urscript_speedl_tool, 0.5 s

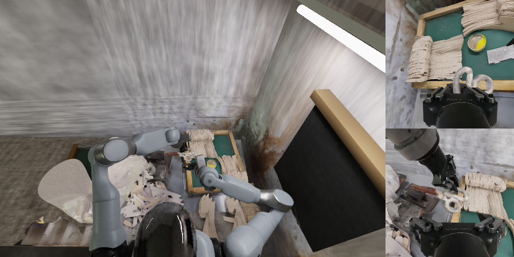R 6 985 572, -25 68 69, 95 3 32, 102. L -21 1025 687, 30 90 33, 10 32 -94, 16. Camera 1231, 1 76 65, 100 -2 0

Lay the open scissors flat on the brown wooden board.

speedl(in_tool([-0.003, -0.003, 0.086, -0.04, -0.03, -0.02]), a=5) # right
rq_move(100) # right
speedl(in_tool([0.000, 0.000, 0.000, 0.00, 0.00, 0.00]), a=5) # left
rq_move(255) # left
